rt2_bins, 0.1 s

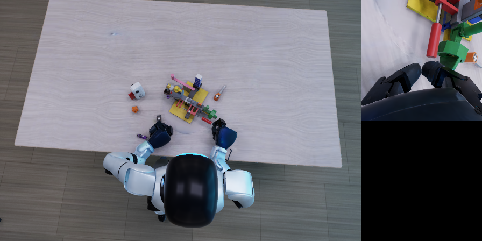R 232 -123 35, 53 30 -79, 85 -23 48, 0, tips -14 87 123, -12 93 121, -51 51 54. L 237 130 13, 84 20 -50, 23 -97 1, 18, tips 1 69 126, 2 95 130, 43 43 56. Camera 31 27 996, 23 1 -97, 3 -100 0

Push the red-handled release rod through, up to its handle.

0 127 127 127 129 129 129 255 128 128 128 128 128 128 128 128 128 128 128 128 128 128 128 255 128 128 128 128 128 128 128 128 128
